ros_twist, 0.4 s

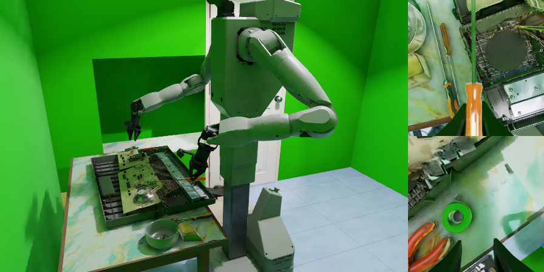R 529 -468 95, 25 34 -90, 81 -58 1, 32. L 378 311 170, 38 -7 -92, -27 -96 -4, 15. Base. Camera 743 1428 791, -33 -88 -34, -94 35 0

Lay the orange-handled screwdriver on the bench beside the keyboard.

right_twist: {linear: {x: 0.000, y: -0.001, z: -0.001}, angular: {x: 0.00, y: 0.00, z: 0.00}}
right_gripper: {position: 0.032}
left_twist: {linear: {x: 0.000, y: 0.028, z: -0.034}, angular: {x: -0.09, y: 0.01, z: 0.62}}
left_gripper: {position: 0.000}
cmd_vel: {linear: {x: 0.000, y: 0.000}, angular: {z: 0.000}}
